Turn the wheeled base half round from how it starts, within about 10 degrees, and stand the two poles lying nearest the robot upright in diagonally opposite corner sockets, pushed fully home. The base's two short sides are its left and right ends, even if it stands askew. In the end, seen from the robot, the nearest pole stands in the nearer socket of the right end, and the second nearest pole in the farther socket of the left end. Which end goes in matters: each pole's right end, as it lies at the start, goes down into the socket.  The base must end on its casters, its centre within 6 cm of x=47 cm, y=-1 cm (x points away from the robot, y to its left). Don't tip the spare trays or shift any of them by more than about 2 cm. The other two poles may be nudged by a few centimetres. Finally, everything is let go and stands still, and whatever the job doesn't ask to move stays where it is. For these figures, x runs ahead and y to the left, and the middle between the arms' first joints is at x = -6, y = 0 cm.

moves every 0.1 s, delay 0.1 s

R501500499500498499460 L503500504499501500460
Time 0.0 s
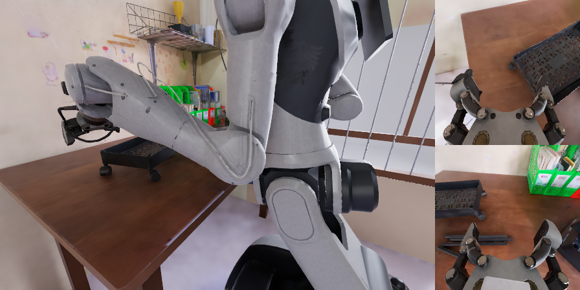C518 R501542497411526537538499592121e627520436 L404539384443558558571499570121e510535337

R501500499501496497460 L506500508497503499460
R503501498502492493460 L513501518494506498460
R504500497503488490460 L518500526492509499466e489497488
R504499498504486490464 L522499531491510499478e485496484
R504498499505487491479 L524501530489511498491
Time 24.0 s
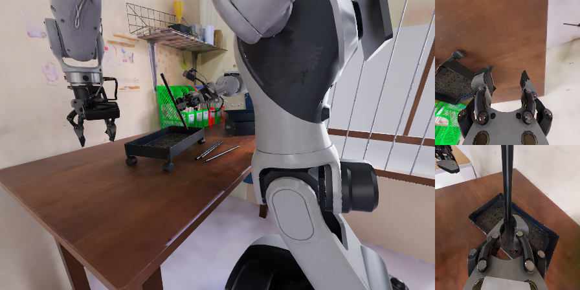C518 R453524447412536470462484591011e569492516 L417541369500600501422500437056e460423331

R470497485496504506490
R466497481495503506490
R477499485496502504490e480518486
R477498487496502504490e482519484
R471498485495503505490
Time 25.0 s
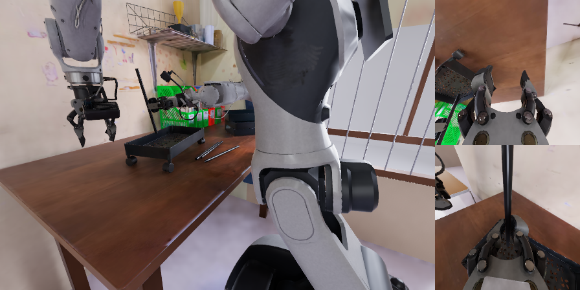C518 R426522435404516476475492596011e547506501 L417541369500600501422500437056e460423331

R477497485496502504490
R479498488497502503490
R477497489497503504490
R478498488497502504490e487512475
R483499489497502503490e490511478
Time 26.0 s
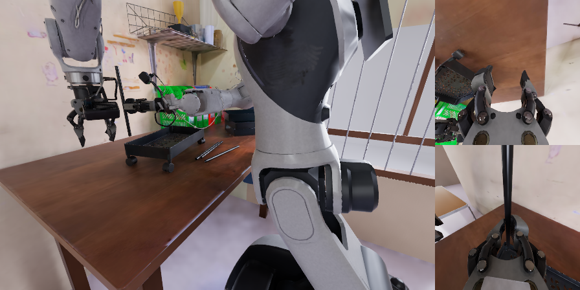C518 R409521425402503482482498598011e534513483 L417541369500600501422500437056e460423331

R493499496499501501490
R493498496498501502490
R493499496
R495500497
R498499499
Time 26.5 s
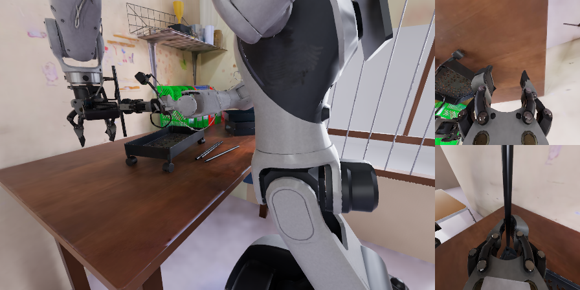C518 R405521423401501484484500599011e532514480 L417541369500600501422500437056e460423331

R499498500
hold
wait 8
R505504499
R508507499
R510509500
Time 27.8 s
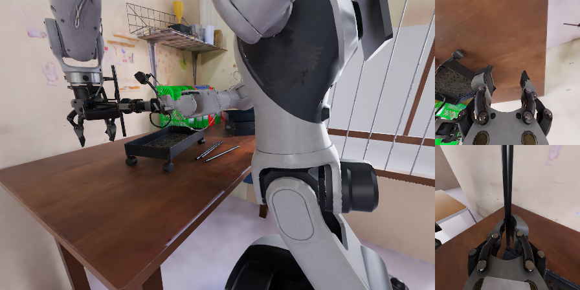C518 R406521423401500484484500599011e532514479 L417541369500600501422500437056e460423331

R508508501
R503507500
R500508500
R499508499
R499508498
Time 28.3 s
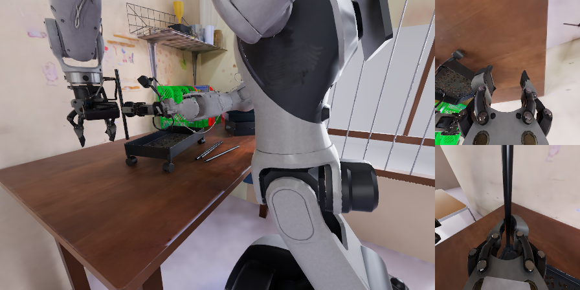C518 R408524423401500484484500599011e534516480 L417541369500600501422500437056e460423331

R499508498
R499506499
R500503499
hold
hold
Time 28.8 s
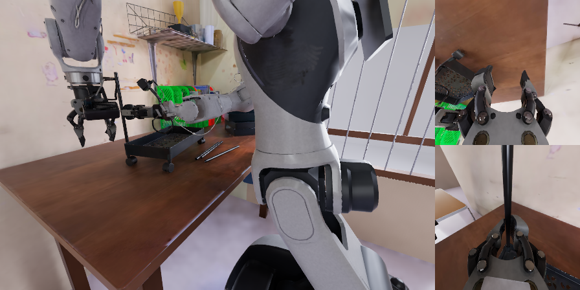C518 R407526423401500484484500599011e534516478 L417541369500600501422500437056e460423331

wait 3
R501501499
R500502499
R500503499
R499503499
R499504500
R499504500
R499504500
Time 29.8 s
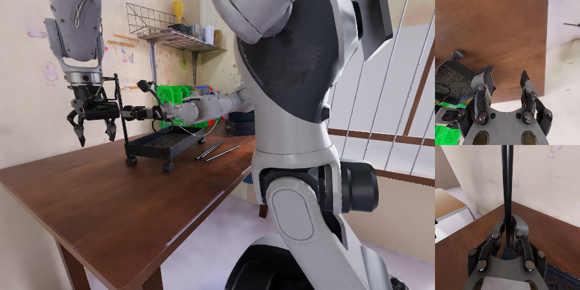C518 R407528423401500484484500599011e534517478 L417541369500600501422500437056e460423331

R499504499
R499505499
R500507500
R500505500
R500503500
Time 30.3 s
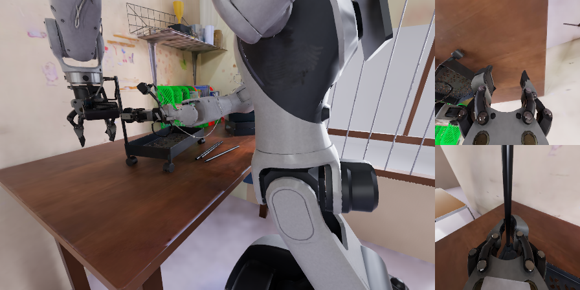C518 R407530422401500484484500599011e534517477 L417541369500600501422500437056e460423331

hold
hold
R500504500
R500506500
R500508500
R500507500
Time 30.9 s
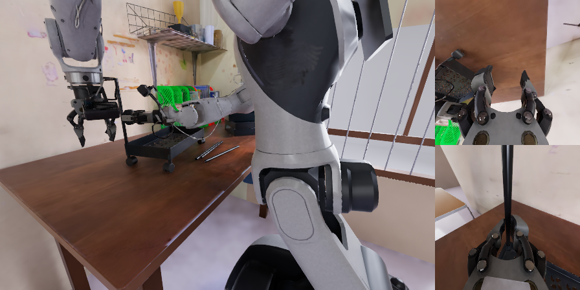C518 R406532422401500484484500599011e534518476 L417541369500600501422500437056e460423331

R500508500
R500507500
R500506500
R501506501
R501505501
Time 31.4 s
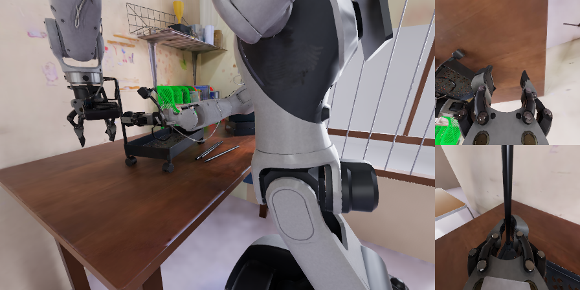C518 R406533422401499484484500599011e534518475 L417541369500600501422500437056e460423331

R501505501
R501505501
R501505501
R501505501
R501505501
R501505502
R501505502
R500504501
R500504501
R500504501
R500504501
R500504501
R500504501
R500504501
R500504501500500499528
R500503501500500499528
R500500501500500500522
R499493501500500502505
R506493502
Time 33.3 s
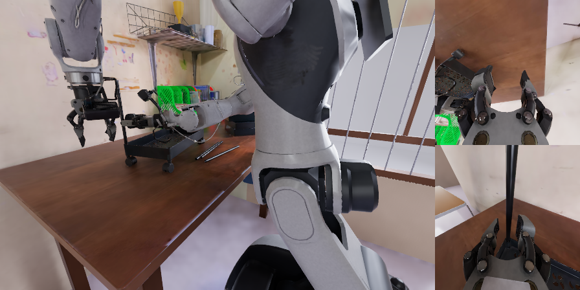C518 R407536422401501484484500599037e535519476 L417541369500600501422500437056e460423331

R512492502
R524493504501499499500
R532492507503498496500
R527491507503498497500
R526492509504496495500
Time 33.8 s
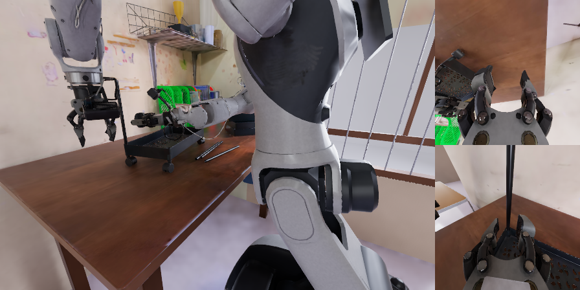C518 R417535424402506482482499598037e541518484 L417541369500600501422500437056e460423331

R531495510506494492500
R525494512505495494500
R525495512505495493500
R530496511507493490500e519484526
R523494510506495493500e516487520
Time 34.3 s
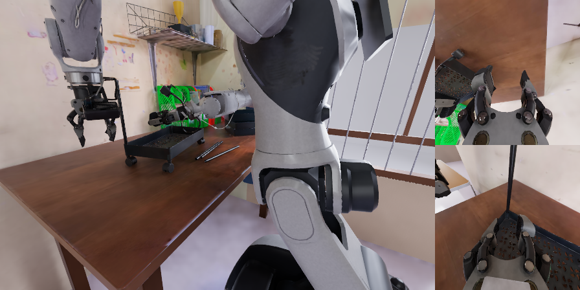C518 R432537428407525474472493596037e548512498 L417541369500600501422500437056e460423331

R523493512505496494500
R529495511506494491500
R523494511506495493500
R523494511506495493500
R529496510507493490500
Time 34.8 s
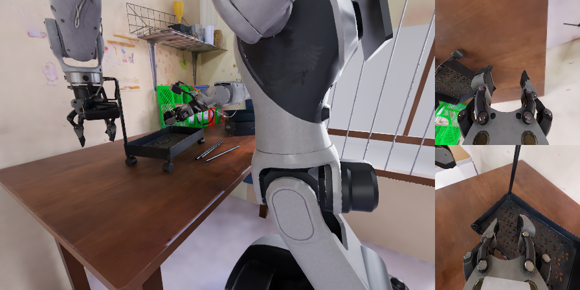C518 R446538434415544470462489592037e556504507 L417541369500600501422500437056e460423331

R522494510506495493500
R522494511505495493500e514488510
R529498510506493490500e516487510
R522495511505496493500
R521497510506496494500
